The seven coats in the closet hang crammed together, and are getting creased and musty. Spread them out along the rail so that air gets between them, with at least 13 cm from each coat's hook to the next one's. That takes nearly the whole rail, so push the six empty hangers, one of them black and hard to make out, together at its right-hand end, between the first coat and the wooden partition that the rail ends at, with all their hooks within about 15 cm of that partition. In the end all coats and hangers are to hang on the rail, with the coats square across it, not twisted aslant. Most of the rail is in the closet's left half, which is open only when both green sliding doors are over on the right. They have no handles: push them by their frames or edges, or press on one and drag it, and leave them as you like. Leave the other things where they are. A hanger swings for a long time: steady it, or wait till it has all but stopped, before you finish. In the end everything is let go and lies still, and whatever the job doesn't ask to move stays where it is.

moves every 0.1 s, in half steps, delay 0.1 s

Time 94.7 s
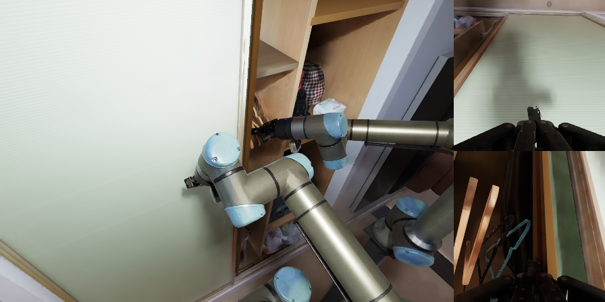C542 R525642437425546548446500416000 L483650383477586544411500453000

R467500481
R469500482
R470500483
R472500484
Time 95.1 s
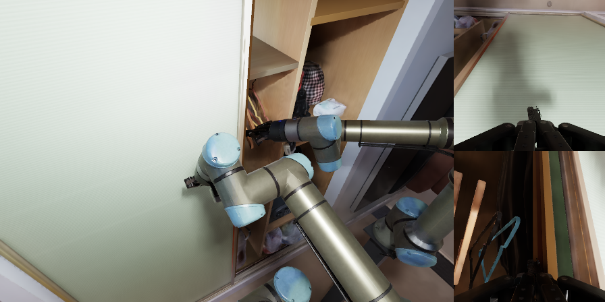C542 R520642434425546548447500415000 L483650383477586544411500453000

R472500484
R475500484
R482500488
R485502490
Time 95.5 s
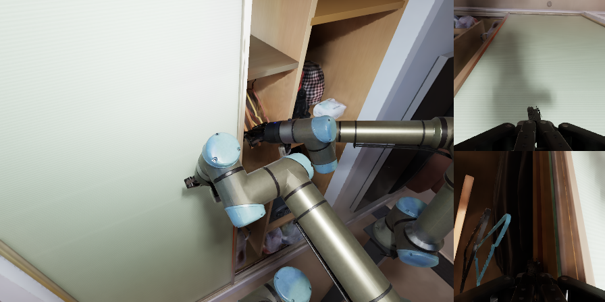C542 R515642432425546548447500415000 L483650383477586544411500453000

R485502490
R496492495
R508482498
R521476504
